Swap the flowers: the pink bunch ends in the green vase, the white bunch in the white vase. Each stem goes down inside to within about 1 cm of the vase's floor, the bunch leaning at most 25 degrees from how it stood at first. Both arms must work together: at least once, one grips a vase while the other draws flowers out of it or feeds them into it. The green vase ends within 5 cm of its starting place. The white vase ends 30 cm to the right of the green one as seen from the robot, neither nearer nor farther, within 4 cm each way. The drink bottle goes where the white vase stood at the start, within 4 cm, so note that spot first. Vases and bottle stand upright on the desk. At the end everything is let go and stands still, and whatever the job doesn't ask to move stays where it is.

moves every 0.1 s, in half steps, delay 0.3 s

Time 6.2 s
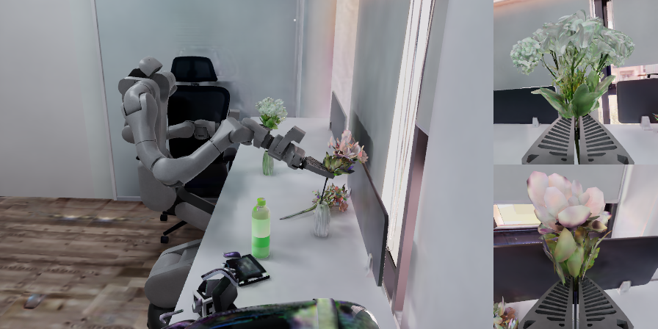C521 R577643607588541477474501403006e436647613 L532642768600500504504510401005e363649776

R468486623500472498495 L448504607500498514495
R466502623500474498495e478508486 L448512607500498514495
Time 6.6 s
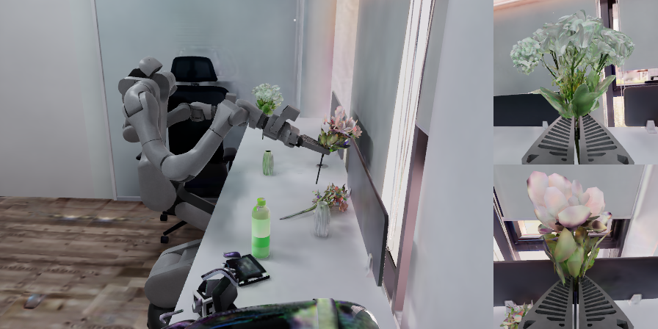C521 R574628623591539488486501401006e443645617 L526630782600505504504511401005e359645776

R466506619502474498495 L456516602499500512495e474460535
R464508621502474498495 L457518594502502514495
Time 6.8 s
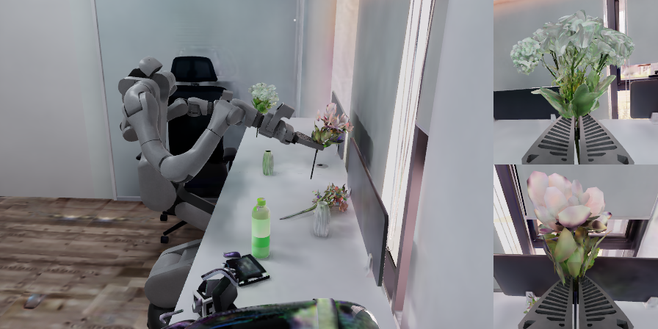C521 R571629637592539497496501400006e441646616 L521631794599510505503511401005e355642775

R464506623502474498495e491502493 L466516574501500510495
R466506621500474498495e495498491 L478512553501500506495
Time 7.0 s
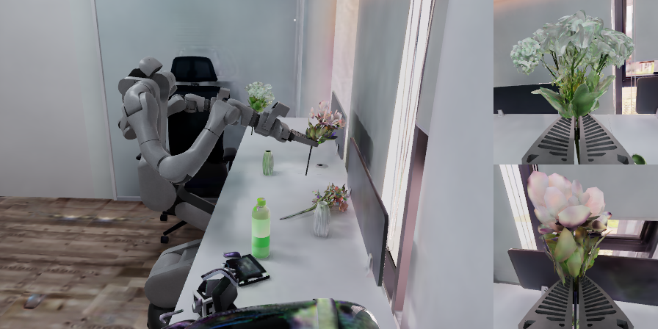C521 R568629648592538506506502400006e439646615 L516632805599514505504511401005e352638777

R467498617500474496495 L489506525
R470494618502474496495 L497500506
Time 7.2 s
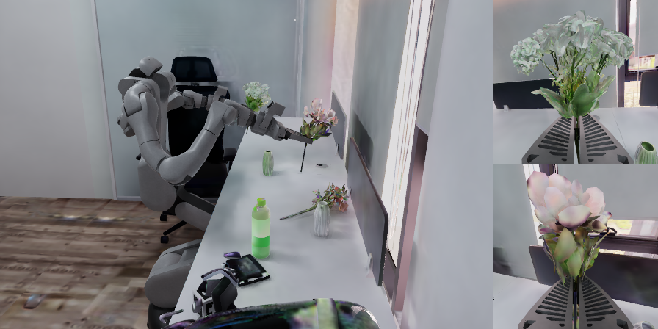C521 R564630661591538515515502401006e438647616 L511634814598518505503512401005e350635780

R468496621502474496495 Le493488507
R468494621502474496495 Le493488509
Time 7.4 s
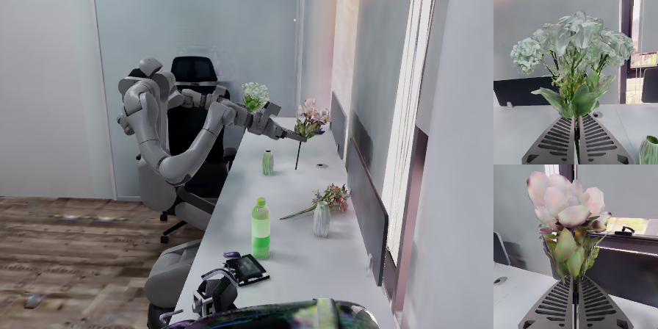C521 R560632674590537523524502403006e438648616 L509635819598520505503512401005e350634781

R468494621502474496495
R468492621502474496495
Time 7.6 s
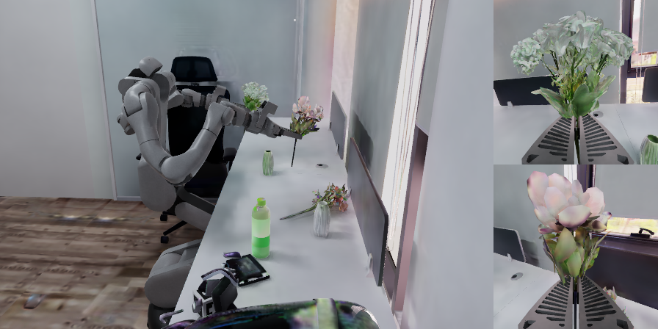C521 R557633686587537532534502406006e438648617 L509635819598520505503511401005e350634782

R468492621502474496495
R470494618502476496495
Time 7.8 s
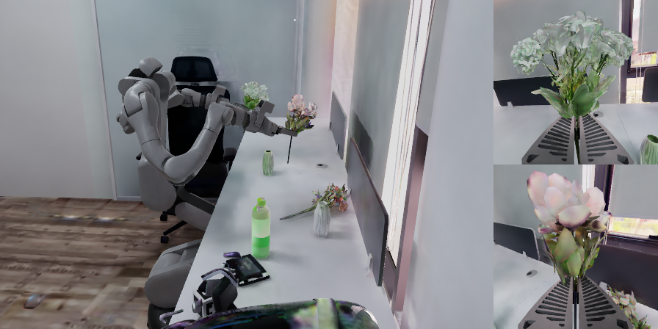C521 R553633698584536540542502409006e439649620 L509635819598520505503512401005e349633782

R470494618502476496495
R470492618502474496495
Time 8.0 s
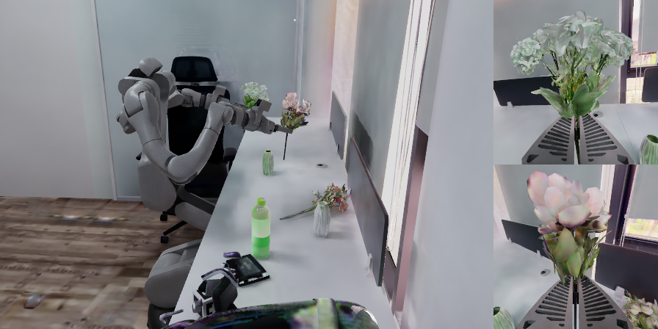C521 R550634711580535548551502414006e441649622 L509635819598520505502512401005e349633782

R472492618502474496495
R472494618502476496495
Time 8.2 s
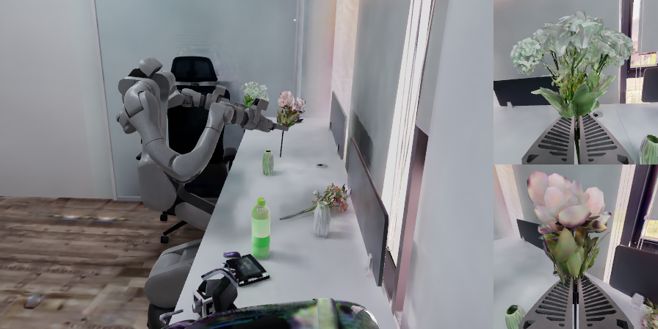C521 R546634723576534555558502419006e442649625 L509635819598520505502512401005e349633782

R471494616502476498495
R473492612502478498495 Le495490509
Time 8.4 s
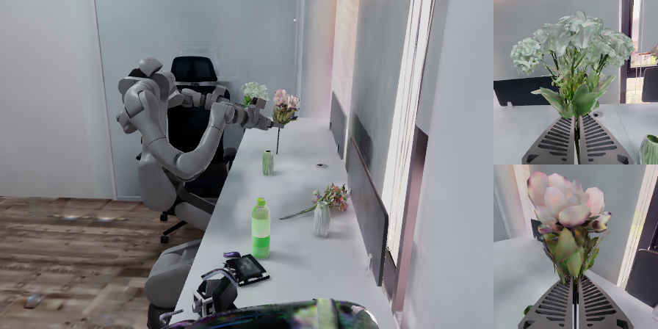C521 R542635736570533563566502425006e445648629 L509635819598520505502512401005e349632783

R479490593502484496495 Le495490509
R481492581502490496495
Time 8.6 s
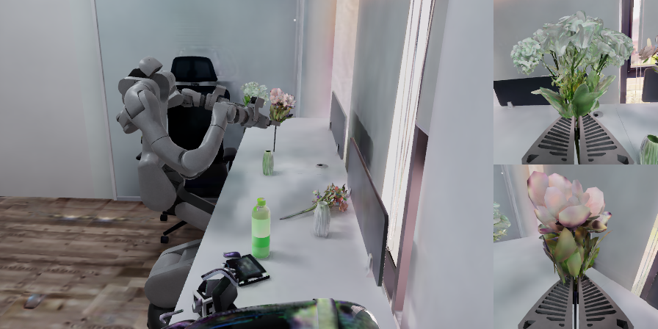C521 R539636748565533569573501431006e447648632 L509635819598520505503512401005e349632783

R487496562
R488496552
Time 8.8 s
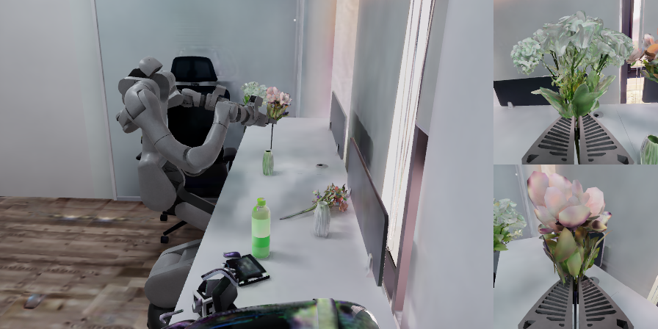C521 R536636759560532574577501437006e450646636 L509635819598520505503512401005e348632783

R495494527
R499494510
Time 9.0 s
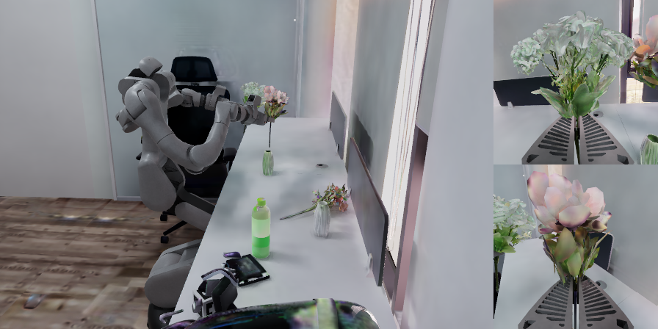C521 R534636766558531575579501439006e451646640 L509635819598520505503512401005e348631783

R504496500
R504496500
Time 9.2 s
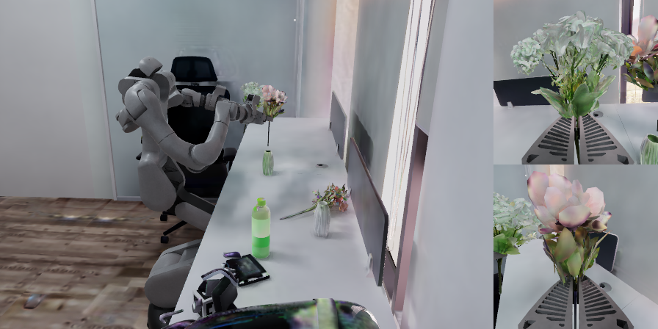C521 R533636771557531576579501439006e451646643 L509635819598520505503512401005e348631783

R504496500
R504498498
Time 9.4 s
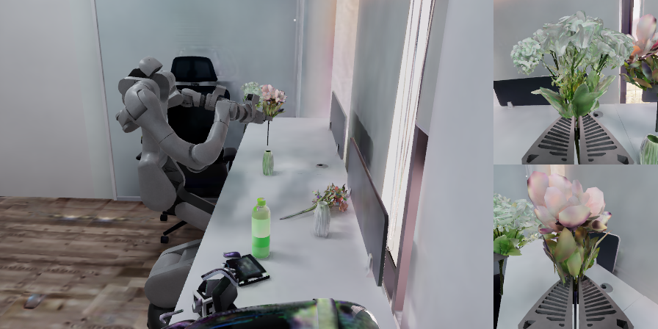C521 R533636771557531576580501439006e451646644 L509635819598520505503512401005e348631783

hold
hold
hold
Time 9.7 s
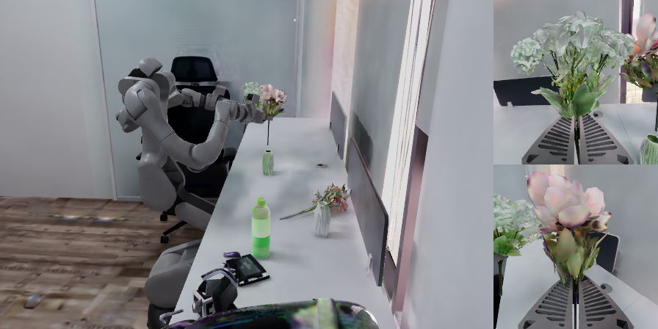C521 R533635771558531576579501439006e451646644 L509635819598520505503512401005e348631783

hold
R502514502
R502528504
R500538502
R498544502
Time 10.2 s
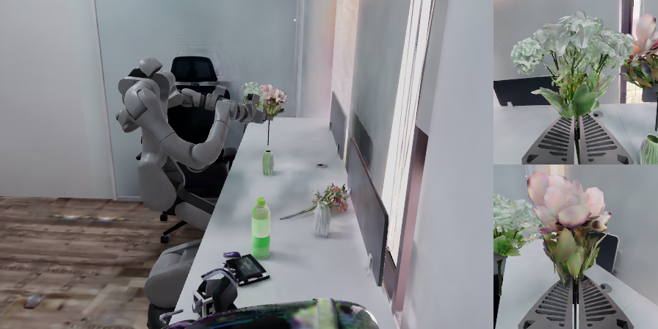C521 R533636771558531575579500439006e451646644 L509635819598520505503512401005e348631783

R498548500
R496550498502500502495
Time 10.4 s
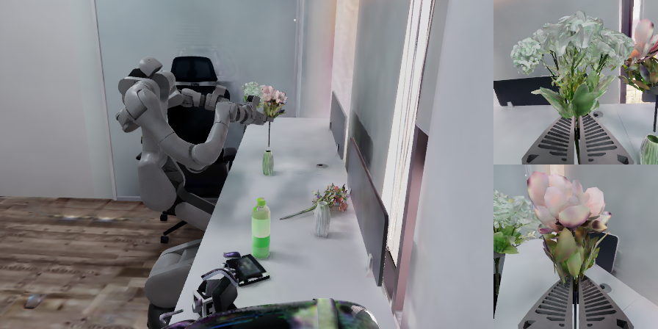C521 R534638772558530575579500439006e451647643 L509635819598520505503512401005e348631783

R496564498
R496578500
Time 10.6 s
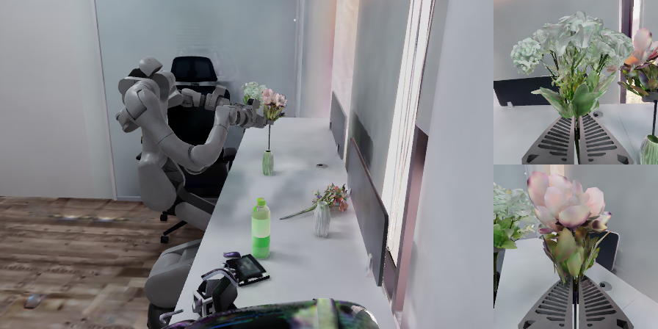C521 R534642772558530575579499439006e449648642 L509635819598520505503512401005e348631783

R498586498
R498588498
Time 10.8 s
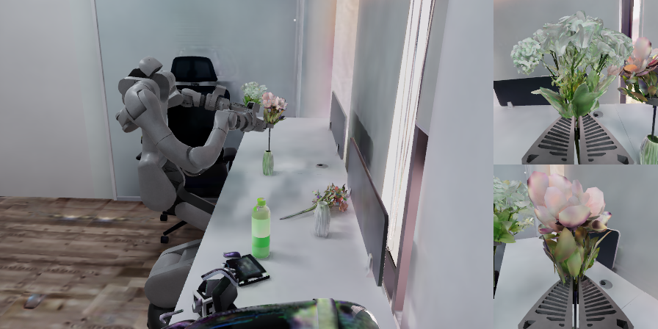C521 R534647772559529576579500439006e447649640 L509635819598520505503512401005e348631783

R496580498
R496568498
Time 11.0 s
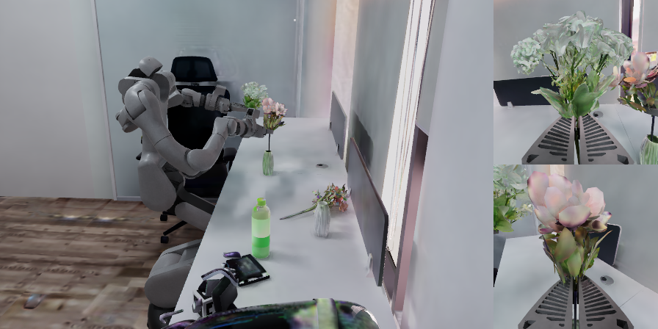C521 R534654772559529576579500439006e444651639 L509635819598520505503512401005e348631783

R496550500
R496540500
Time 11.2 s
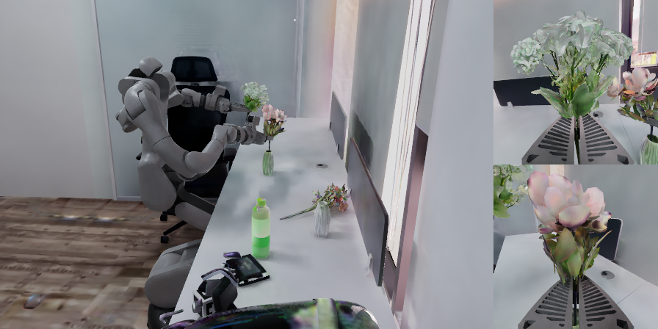C521 R534662772559529576579500439006e441653638 L509635819598520505503512401005e348631783

R494522501
R494512501
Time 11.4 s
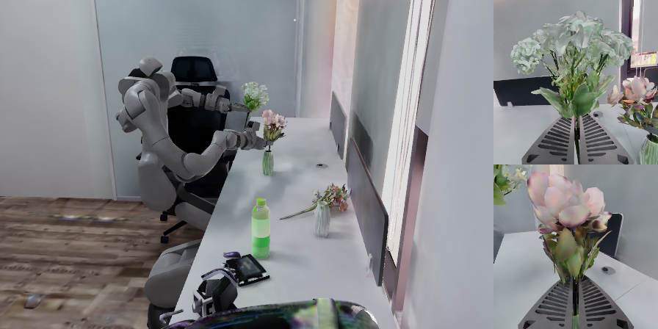C521 R534668771559530575579500439006e439654637 L509635819598520505503512401005e348631783

R494506503
R494506503
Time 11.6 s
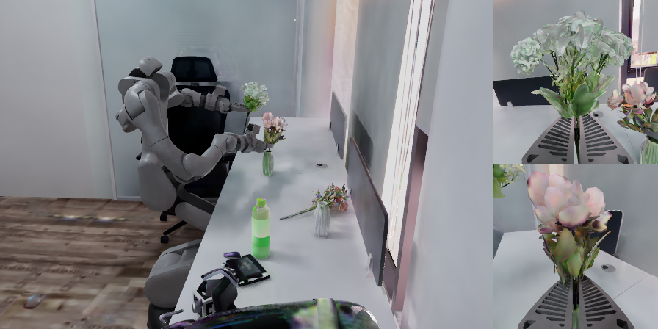C521 R534671771559530575579500439006e439654637 L509635819598520505503512401005e348631783

R494506503
R494506503
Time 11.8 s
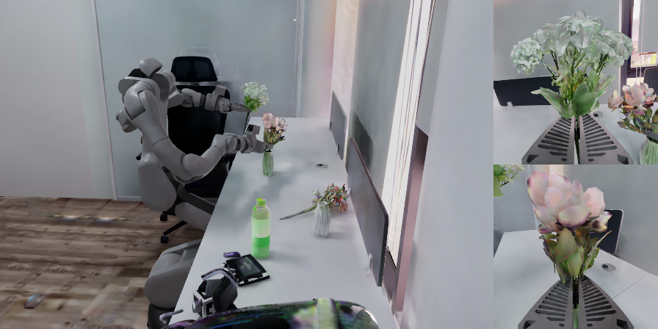C521 R534671771559530575579500439006e438655637 L509635819598520505503512401005e348631783

R496504502
hold
hold
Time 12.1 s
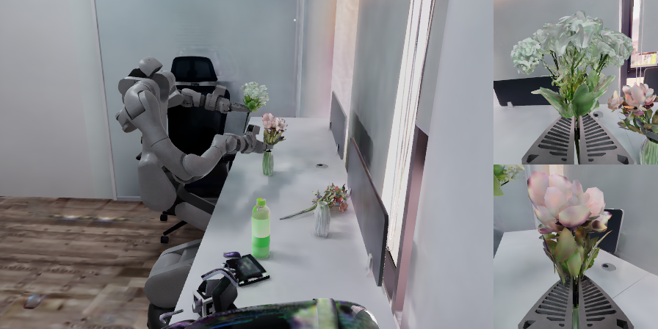C521 R534672771558530575579500439006e438655637 L509635819598520505503512401005e348631783

R500500500500500500540
R500500500500500500540
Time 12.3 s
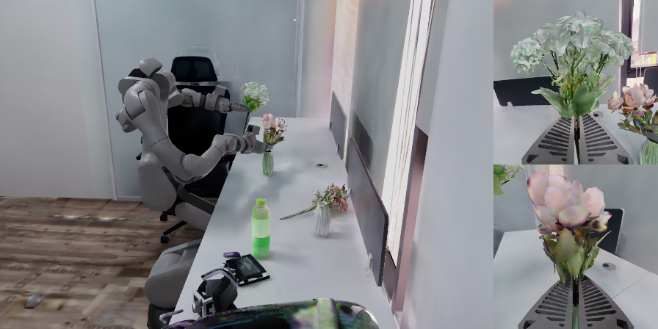C521 R534672771558530576579501439006e438655637 L509635819598520505503512401005e348631783

R500500500500500500540
R500500500500500500530
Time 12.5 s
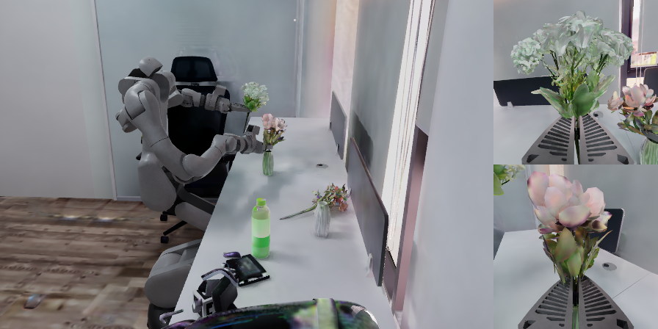C521 R534672772558530576579501439012e438655637 L509635819598520505503512401005e348631783

R500500500500500500520
R500500500500500500509
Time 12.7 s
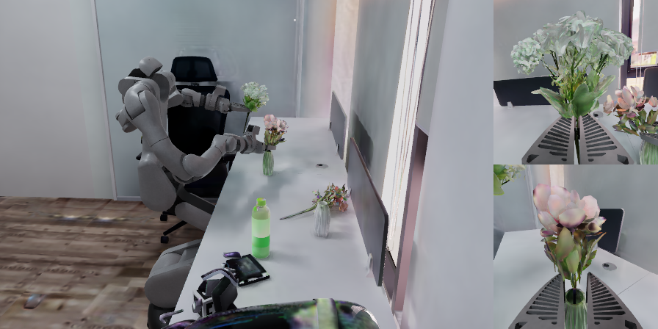C521 R534672772558530576579501439045e438655637 L509635819598520505503512401005e348631783

hold
hold
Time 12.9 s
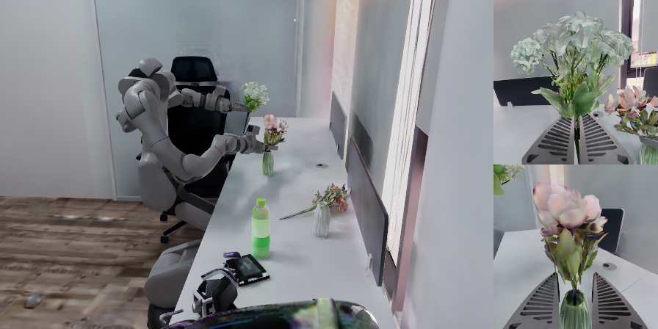C521 R534672772558530576579501439065e438655637 L509635819598520505503512401005e348631783

hold
hold
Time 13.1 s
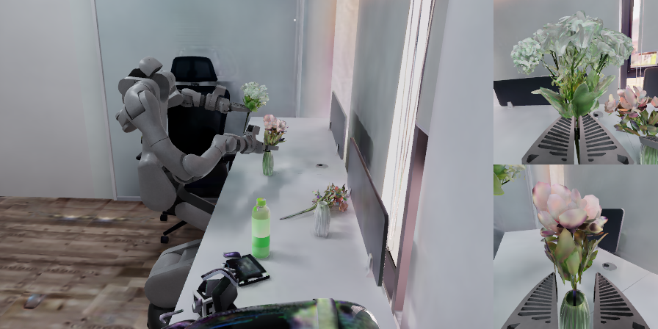C521 R534672772558530576579501439069e438655637 L509635819598520505503512401005e348631783

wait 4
R486494484500500500531
R474486465500500500531
R458480432500502500516
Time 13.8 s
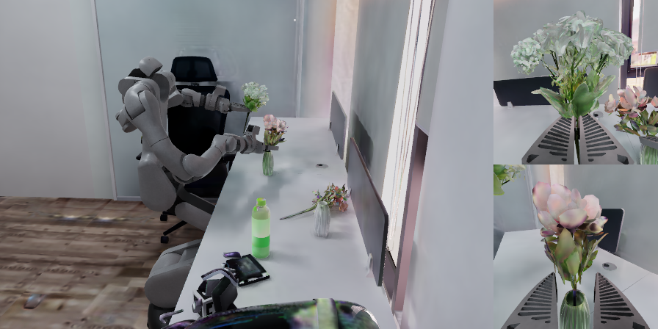C521 R534672772558530576579501439069e438655637 L509635819598520505503512401005e348631783

R445476412
R461492390498508500500
